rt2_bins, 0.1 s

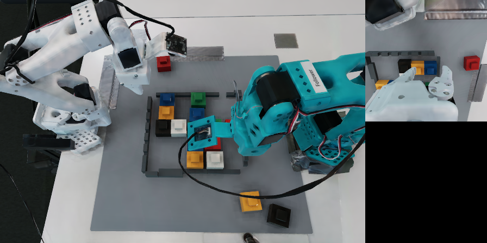R -61 -114 102, 0 3 -100, -100 -5 0, 39. L 42 65 106, -2 0 -100, 100 9 -2, 39. Camera 184 -11 463, -42 -5 -91, -7 100 -2

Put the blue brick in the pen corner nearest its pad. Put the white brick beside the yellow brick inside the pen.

1 128 128 128 128 128 128 166 128 128 128 128 128 128 165
